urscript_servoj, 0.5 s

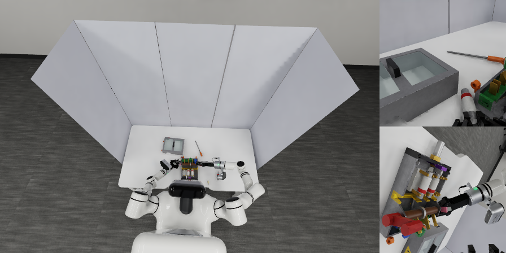R joints 22 92 -118 -55 131 64 128, 340 -71 202, 15 91 -39, -48 42 77, 26. L joints -19 -125 89 24 -127 -39 141, 405 103 18, 68 -53 -50, -61 -79 0, 15. Camera -82 -11 1504, 50 2 -87, 6 -100 1
servoj([0.3927, 1.6013, -2.0568, -0.9576, 2.2809, 1.1243, 2.2333]) # right
rq_move(149) # right
servoj([-0.3310, -2.1844, 1.5507, 0.4113, -2.2099, -0.6757, 2.4526]) # left
rq_move(192) # left

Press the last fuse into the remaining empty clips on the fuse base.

rq_move(154) # right
servoj([-0.1835, -2.1352, 1.7201, 0.7270, -2.0977, -0.5630, 2.1955]) # left
rq_move(235) # left
